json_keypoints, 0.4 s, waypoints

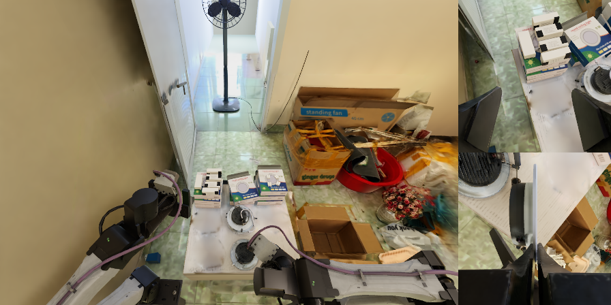R 99 -139 145, 65 14 -75, 66 -60 45, 3. L 249 208 271, 90 -26 -35, -27 -96 2, 86. Camera -77 23 837, 69 3 -72, 4 -100 0
{"right": {"points": [21.0, -156.5, 234.5, 91.1, -132.5, 139.4, 106.1, -146.1, 149.7]}, "left": {"points": [141.5, 239.6, 313.0, 235.0, 157.2, 272.0, 263.8, 259.5, 269.8]}}

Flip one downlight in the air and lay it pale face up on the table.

{"right": {"points": [-6.6, -154.4, 167.8, 93.4, -156.3, 100.7, 100.9, -167.8, 115.2]}, "left": {"points": [170.9, 303.4, 321.0, 233.5, 230.7, 231.3, 261.8, 333.8, 231.2]}}
